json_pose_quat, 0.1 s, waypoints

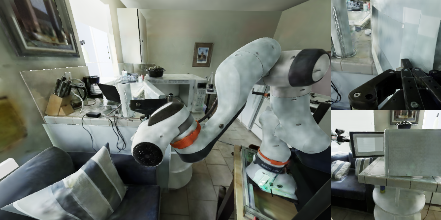R 576 247 516, 53 -83 -19, -84 -55 3, 0. Camera 269 670 775, 46 -79 -41, -86 -51 1
{"arm": {"position": [0.576, 0.247, 0.516], "rotation": [0.313, 0.682, -0.359, 0.554], "gripper": 0.000}}

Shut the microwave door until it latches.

{"arm": {"position": [0.514, 0.153, 0.516], "rotation": [0.307, 0.680, -0.373, 0.552]}}
